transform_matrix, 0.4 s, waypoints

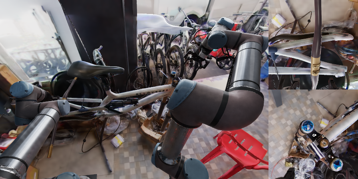R 572 -451 1306, 15 26 -95, 53 79 30, 87. L 478 493 1196, 52 15 -84, 0 99 17, 53. Camera -109 -28 1841, 69 -3 -72, -9 -100 -3
right matrix: -0.834 0.529 0.155 0.572 0.551 0.792 0.262 -0.451 0.016 0.304 -0.953 1.306; gripper: 0.087
left matrix: -0.857 0.002 0.515 0.478 0.090 0.985 0.147 0.493 -0.507 0.172 -0.845 1.196; gripper: 0.053

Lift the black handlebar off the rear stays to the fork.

right matrix: -0.784 0.609 0.120 0.603 0.612 0.725 0.317 -0.465 0.106 0.322 -0.941 1.298
left matrix: -0.852 0.011 0.523 0.514 0.126 0.974 0.185 0.518 -0.508 0.224 -0.832 1.144; gripper: 0.054
